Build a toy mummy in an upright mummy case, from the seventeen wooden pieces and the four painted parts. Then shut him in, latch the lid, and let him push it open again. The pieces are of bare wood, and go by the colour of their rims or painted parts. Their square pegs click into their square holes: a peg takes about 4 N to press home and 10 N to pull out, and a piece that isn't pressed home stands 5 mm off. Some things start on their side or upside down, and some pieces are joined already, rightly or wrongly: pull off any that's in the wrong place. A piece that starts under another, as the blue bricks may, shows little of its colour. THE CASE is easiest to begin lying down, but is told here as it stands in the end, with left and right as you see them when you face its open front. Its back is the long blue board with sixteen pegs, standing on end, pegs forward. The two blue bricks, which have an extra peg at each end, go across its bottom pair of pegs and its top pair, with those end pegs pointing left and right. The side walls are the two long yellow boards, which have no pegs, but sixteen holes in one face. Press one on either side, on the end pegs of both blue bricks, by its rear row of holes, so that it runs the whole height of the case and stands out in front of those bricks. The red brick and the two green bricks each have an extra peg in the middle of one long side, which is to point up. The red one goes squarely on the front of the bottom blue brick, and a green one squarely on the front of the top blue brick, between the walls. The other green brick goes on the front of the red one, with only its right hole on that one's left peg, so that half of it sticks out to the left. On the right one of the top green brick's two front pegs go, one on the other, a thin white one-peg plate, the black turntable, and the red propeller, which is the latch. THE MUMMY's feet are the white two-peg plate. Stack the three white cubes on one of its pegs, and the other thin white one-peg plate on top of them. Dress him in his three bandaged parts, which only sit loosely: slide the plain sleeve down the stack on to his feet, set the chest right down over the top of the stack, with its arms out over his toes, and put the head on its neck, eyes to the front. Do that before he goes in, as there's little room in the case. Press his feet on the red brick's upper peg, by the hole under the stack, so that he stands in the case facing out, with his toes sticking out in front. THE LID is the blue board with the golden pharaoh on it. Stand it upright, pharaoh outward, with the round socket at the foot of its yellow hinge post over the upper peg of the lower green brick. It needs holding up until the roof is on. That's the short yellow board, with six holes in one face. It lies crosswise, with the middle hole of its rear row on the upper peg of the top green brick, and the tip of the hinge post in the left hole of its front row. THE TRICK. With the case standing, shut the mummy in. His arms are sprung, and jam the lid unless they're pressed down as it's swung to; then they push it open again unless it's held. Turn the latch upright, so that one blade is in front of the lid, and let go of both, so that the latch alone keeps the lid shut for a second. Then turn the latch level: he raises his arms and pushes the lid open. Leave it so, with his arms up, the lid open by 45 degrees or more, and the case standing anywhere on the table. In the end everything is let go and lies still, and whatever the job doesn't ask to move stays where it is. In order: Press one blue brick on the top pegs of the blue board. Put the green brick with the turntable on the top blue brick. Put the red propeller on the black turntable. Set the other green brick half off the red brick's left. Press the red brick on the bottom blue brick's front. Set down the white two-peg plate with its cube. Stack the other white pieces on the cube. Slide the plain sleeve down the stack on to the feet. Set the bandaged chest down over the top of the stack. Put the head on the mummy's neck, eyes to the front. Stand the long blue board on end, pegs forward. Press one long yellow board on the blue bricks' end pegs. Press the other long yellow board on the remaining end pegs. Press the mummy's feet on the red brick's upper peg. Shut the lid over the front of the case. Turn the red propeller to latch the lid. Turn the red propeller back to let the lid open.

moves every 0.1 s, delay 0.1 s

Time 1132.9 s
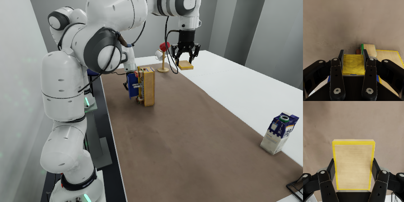C532 R541575449500600500599501516064e455533372 L467655515512592462593503536039e364528536

L498501499
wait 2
L499501499
L500502500
L500503500
L500503500
L500504500
L500505501
L500506501
L500507501
L500507501
L500508501
L501508501
L501509501
L501510501
L501511501
L501512501
L501512501
L501512501
L501512500
L501512500
L501511500
